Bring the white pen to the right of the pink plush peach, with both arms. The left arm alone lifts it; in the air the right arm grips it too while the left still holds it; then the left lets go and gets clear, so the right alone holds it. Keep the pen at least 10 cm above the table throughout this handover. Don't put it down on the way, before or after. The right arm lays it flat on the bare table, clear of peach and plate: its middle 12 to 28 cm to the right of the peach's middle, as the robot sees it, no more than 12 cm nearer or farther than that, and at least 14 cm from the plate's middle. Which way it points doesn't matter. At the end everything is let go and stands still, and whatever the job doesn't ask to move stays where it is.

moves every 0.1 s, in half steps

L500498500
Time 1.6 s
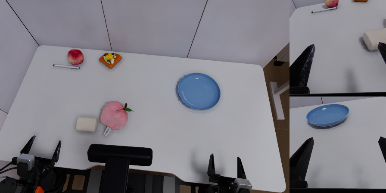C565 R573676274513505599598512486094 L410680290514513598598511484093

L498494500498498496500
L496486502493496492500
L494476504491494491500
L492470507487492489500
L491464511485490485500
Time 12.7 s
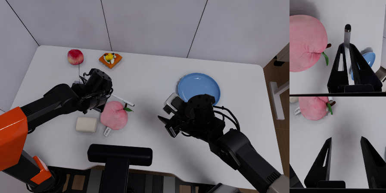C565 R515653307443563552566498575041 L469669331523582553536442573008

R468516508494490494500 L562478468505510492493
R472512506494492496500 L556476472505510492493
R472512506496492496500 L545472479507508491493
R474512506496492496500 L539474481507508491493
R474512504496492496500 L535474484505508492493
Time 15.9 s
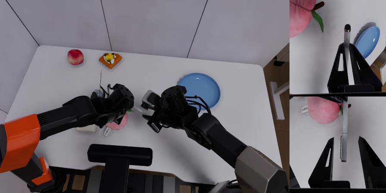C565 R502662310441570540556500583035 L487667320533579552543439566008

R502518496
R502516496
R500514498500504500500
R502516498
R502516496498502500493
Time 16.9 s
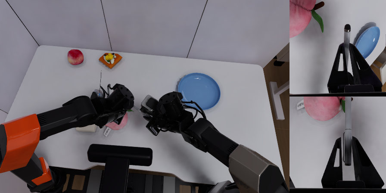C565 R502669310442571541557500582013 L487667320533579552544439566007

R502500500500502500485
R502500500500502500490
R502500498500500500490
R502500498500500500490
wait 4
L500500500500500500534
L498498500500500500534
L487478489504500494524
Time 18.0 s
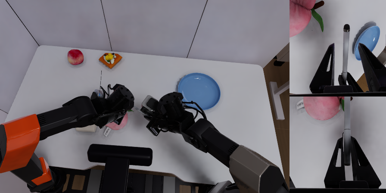C565 R502669309442571541558500582010 L487666320534578552543438566037

L476458478507500489505
L460446473511502485500
L454446473511502485500
L454458479507500491500
L453458481507502491500
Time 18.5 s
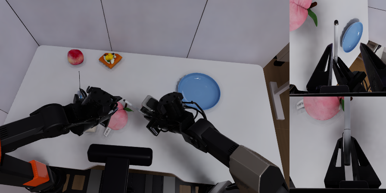C565 R502669309442571541558500582010 L478653315542569559534428560040

L449460483507502491500
L449464487507500491500
L447462492507500491500
L443462492506502494500
L460476495
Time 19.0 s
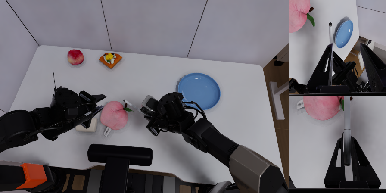C565 R502669309442571541558500582010 L466643313548562562529422555040

R520504497500508500490 L482494497
R540510495500514500490 L498506498
R549520491500518500490 L498508498
R554528492500520502490 L500508498
R550540493500518500490 L500508498
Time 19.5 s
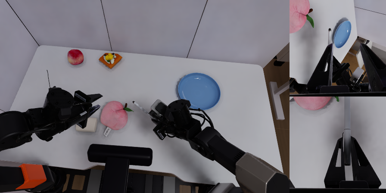C565 R510674308447571547567500575010 L465642313548561563529421555040

R546546495500518500490 L500506500
R538552493500518500490 L500506500
R534556494500516500490
R528560494500514500490
R526562496498516498490
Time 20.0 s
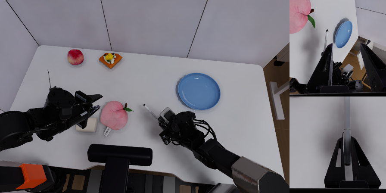C565 R518686307453569555576500565010 L465643312548562562530422555040

R520554495498510498490
R514544495
R510538497
R510536499
R508536499
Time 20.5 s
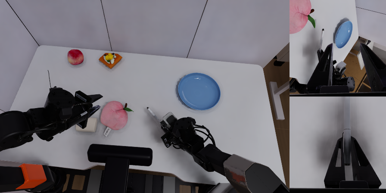C565 R520694306455569557578500562011 L465643313548562562530422555040

R508536499
R506532500
R506530500
R506526500
R504518500
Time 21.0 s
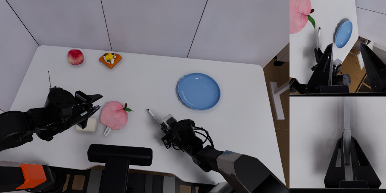C565 R521700306455569556578500562011 L465643313548562562530422555040

R504516500
R502516500
R504522500
R504520500
R504514500
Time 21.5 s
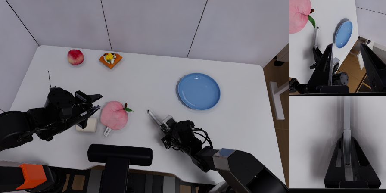C565 R521703306456570556578500562011 L465643313548562562530422555040

R502508500
R502504500
R502504500
hold
hold
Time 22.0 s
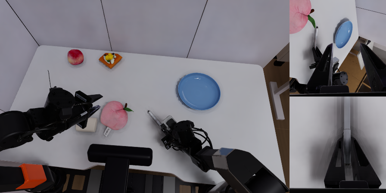C565 R521703306456570556578500562011 L465643313548562562530422555040

hold
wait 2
R500500500500500500520
R500500500500500500520
R500482500500500500525
R500464500500500500513
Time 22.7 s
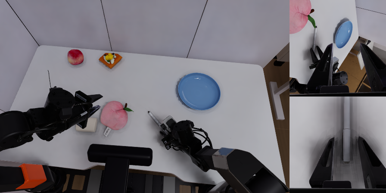C565 R522703305457572555579500562036 L465643313548562562530422555040

R502426498502500502506
R502396498
R502382498506500506500
R502384498508500505500
R500424500508500505500
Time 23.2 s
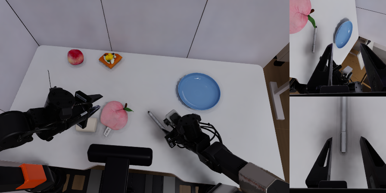C565 R523684304457572555578500562039 L465643313548562562530422555040

R498462502506500504500
R500490498
hold
R500496500
R500496500
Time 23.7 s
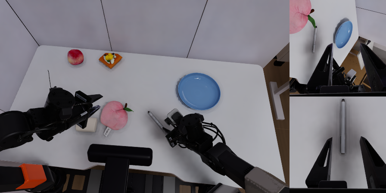C565 R523681304456571556578500562039 L465643313548562562530422555040

hold
hold
hold
hold
hold
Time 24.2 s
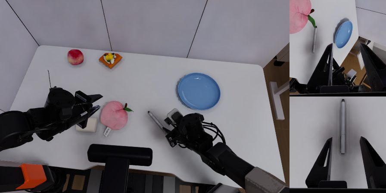C565 R523681304456571556578500562039 L465643313548562562530422555040

hold
hold
hold
hold
hold
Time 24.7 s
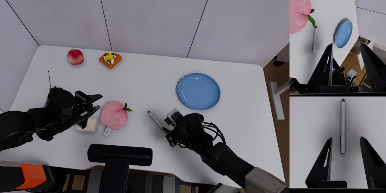C565 R523681304456571556578500562039 L465643313548562562530422555040

hold
hold
hold
hold
hold
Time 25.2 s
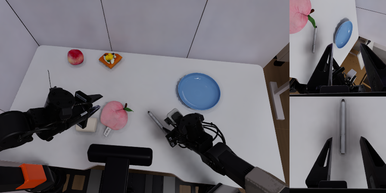C565 R523681304456571556578500562039 L465643313548562562530422555040

done
